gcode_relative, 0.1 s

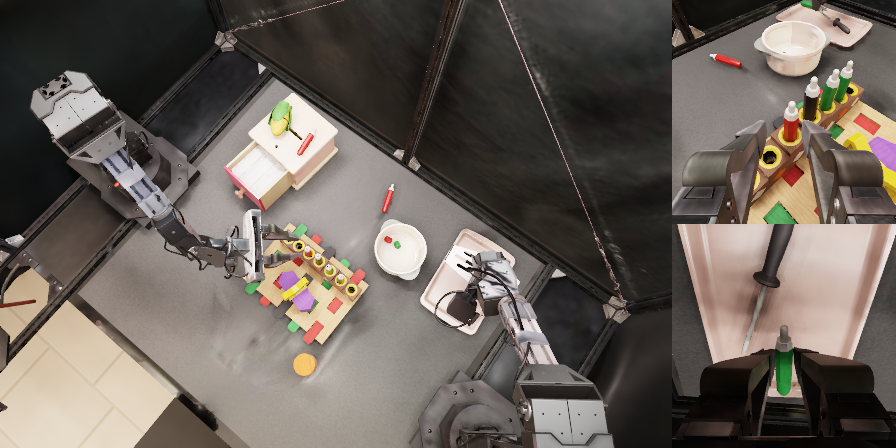R 292 -285 48, 22 2 -97, -11 99 -1, 13. L 77 56 105, 60 -62 -50, -72 -70 0, 29. Camera -63 -174 1107, 22 18 -96, 61 -79 -1

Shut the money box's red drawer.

T1 G91 G1 X-14.3 Y10.3 Z12.9 A1.2 B5.1 C-2.7 S0.0
T2 G91 G1 X-1.0 Y20.6 Z8.2 A0.0 B0.8 C2.8 S22.6
